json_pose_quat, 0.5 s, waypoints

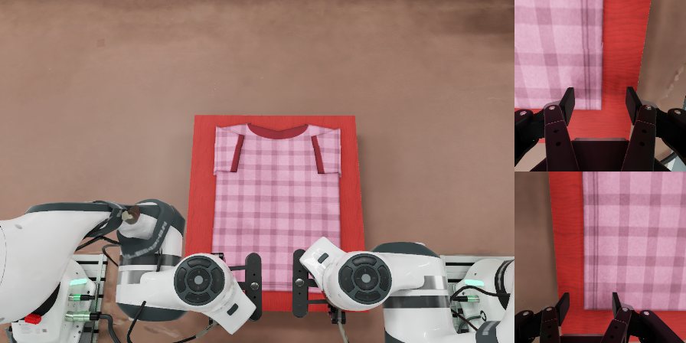R -4 -124 106, 1 -1 -100, 100 -4 1, 60. L -7 121 100, 1 0 -100, -100 -1 -1, 59. Camera -48 24 1033, 32 2 -95, 0 -100 -2
{"right": {"position": [-0.004, -0.124, 0.106], "rotation": [0.009, 0.721, 0.693, 0.001], "gripper": 0.060}, "left": {"position": [-0.007, 0.121, 0.100], "rotation": [0.002, -0.710, 0.704, -0.002], "gripper": 0.059}}

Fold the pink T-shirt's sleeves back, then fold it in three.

{"right": {"position": [-0.007, -0.120, 0.096], "rotation": [0.003, 0.722, 0.691, -0.001], "gripper": 0.016}, "left": {"position": [-0.007, 0.121, 0.098], "rotation": [0.002, -0.711, 0.703, -0.001], "gripper": 0.018}}
